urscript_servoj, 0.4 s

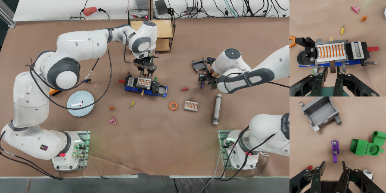R joints -33 11 50 -153 -25 161 55, 381 -358 59, 1 2 -100, -25 -97 -2, 47. L joints -21 48 -31 -80 11 107 145, 433 43 102, -34 7 -94, 26 96 -3, 25. Camera -57 34 1055, 33 2 -94, -1 -100 -2
servoj([-0.5761, 0.2005, 0.8762, -2.6700, -0.4316, 2.8032, 0.9584]) # right
rq_move(110) # right
servoj([-0.3743, 0.8384, -0.5399, -1.3920, 0.1889, 1.8616, 2.5340]) # left
rq_move(177) # left

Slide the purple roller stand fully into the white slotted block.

servoj([-0.6009, 0.1557, 0.9105, -2.7054, -0.3742, 2.8077, 0.9115]) # right
